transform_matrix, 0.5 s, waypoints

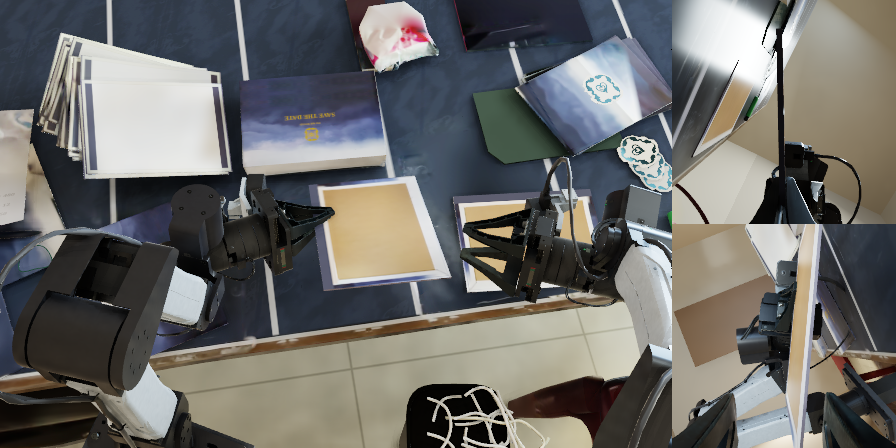R 346 -55 161, -2 98 -18, -33 -18 -93, 43. L 341 140 102, 68 -72 -17, 42 19 89, 2. Camera 1 9 915, 38 13 -92, 34 -94 1
right matrix: 0.944 -0.328 -0.024 0.346 -0.036 -0.177 0.984 -0.055 -0.327 -0.928 -0.179 0.161; gripper: 0.043
left matrix: 0.601 0.423 0.678 0.341 0.672 0.193 -0.715 0.140 -0.434 0.885 -0.168 0.102; gripper: 0.002

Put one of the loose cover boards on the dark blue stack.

right matrix: 0.944 -0.328 -0.024 0.346 -0.036 -0.176 0.984 -0.055 -0.327 -0.928 -0.178 0.162
left matrix: 0.694 0.335 0.637 0.338 0.617 0.179 -0.766 0.133 -0.370 0.925 -0.083 0.128; gripper: 0.000
